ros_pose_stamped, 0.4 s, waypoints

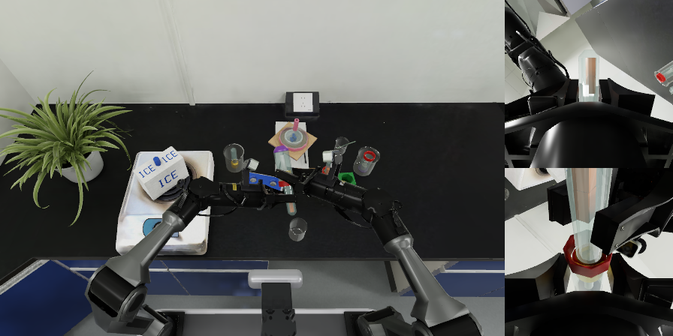R 300 -52 379, 51 85 -15, -57 46 68, 38. L 249 -63 345, 6 -98 -20, 54 20 -82, 22. Camera -117 17 998, 57 1 -82, 0 -100 -2
right_pose: {position: {x: 0.2998, y: -0.0520, z: 0.3791}, orientation: {x: -0.103, y: 0.753, z: 0.508, w: 0.406}}
right_gripper: {position: 0.0378}
left_pose: {position: {x: 0.2492, y: -0.0626, z: 0.3445}, orientation: {x: 0.200, y: 0.749, z: -0.599, w: 0.197}}
left_gripper: {position: 0.0218}

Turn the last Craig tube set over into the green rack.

right_pose: {position: {x: 0.2695, y: -0.0379, z: 0.3430}, orientation: {x: -0.059, y: 0.794, z: 0.540, w: 0.273}}
right_gripper: {position: 0.0000}
left_pose: {position: {x: 0.2276, y: -0.0542, z: 0.3287}, orientation: {x: 0.103, y: 0.779, z: -0.609, w: 0.107}}
left_gripper: {position: 0.0000}
